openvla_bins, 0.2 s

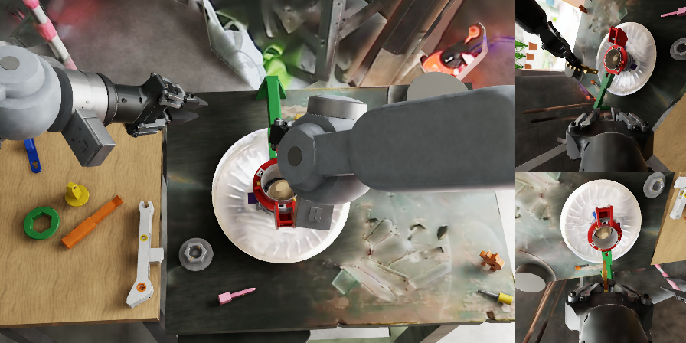R 54 -59 902, -8 -16 98, -99 -12 -9, 8. L -87 -90 909, 61 -2 79, -60 63 49, 24. Camera 959, 0 -44 -90

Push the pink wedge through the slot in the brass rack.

122 128 132 125 138 103 0 128 128 128 128 128 128 60
